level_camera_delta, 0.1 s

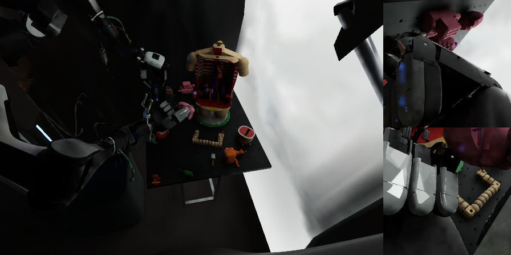R -22 472 488, 97 -2 -23, -20 -51 -83, 41, tips 50 112 75, 54 47 80, 28 80 14, 41 79 -2, 54 79 -14. L -181 575 770, 7 72 -69, 99 0 10, 37, tips 39 -105 75, 39 -42 77, 23 -73 15, 37 -72 0, 52 -72 -12. Camera 630, -1 76 65, 100 2 0

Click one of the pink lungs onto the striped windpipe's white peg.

R498483477500506481484t500500500 L500500500500500500497t500500500i500500500
